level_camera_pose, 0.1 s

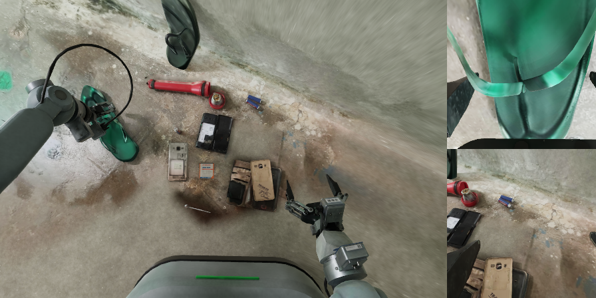R 199 672 -2, -12 58 80, 99 2 14, 101. L -440 888 202, -6 99 12, -86 1 -52, 101. Camera 908, -2 99 11, 100 2 0
R550668250488558580599502514101 L390722300494599512414501448101

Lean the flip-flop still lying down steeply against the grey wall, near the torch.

L389724300493599511414500448101
